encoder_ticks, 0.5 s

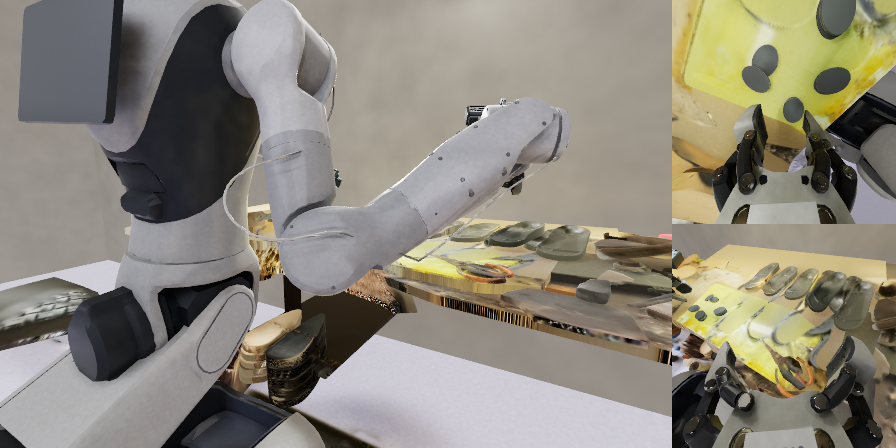R joints -106 -69 149 -117 -13 -47 76, 352 -444 193, 88 37 -30, 37 -93 -5, 126. L joints 9 -61 11 -90 7 1 -53, 458 51 61, 19 -29 -94, -86 -52 -1, 50. Camera -410 -588 235, 83 54 -17, 54 -84 -1
838,1266,3748,714,1897,1511,2909,126,2149,1359,2175,1023,2124,2055,1450,50

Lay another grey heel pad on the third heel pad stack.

838,1266,3748,714,1897,1511,2909,126,2134,1231,2164,1285,2151,1689,1406,51
